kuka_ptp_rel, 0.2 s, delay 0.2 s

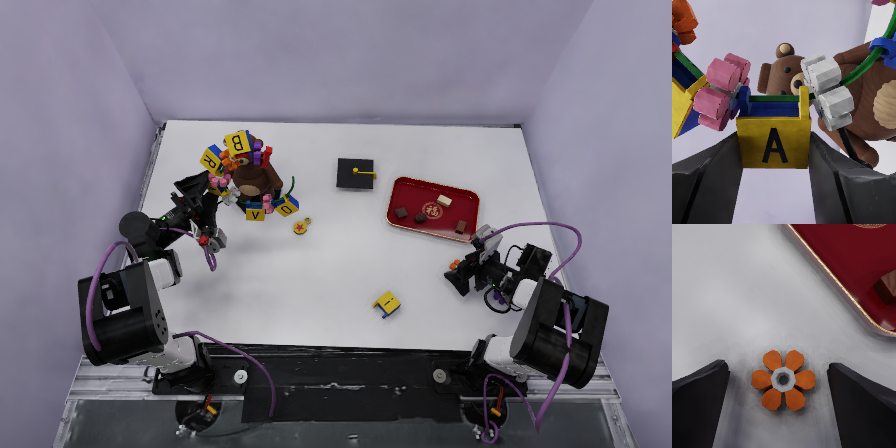R joints -28 78 17 8 -56 -45, 262 -298 24, 68 58 -45, 63 -77 -3, 69. L joints 19 85 26 70 67 67, 369 281 222, 67 -74 7, -11 -19 -97, 43. Camera -172 12 949, 52 0 -86, -1 -100 0

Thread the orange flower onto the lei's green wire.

R: PTP_REL {A1 -0.11, A2 0.77, A3 -0.66, A4 2.16, A5 -0.10, A6 0.68}
R: GRIP(70.1)
L: GRIP(0.0)
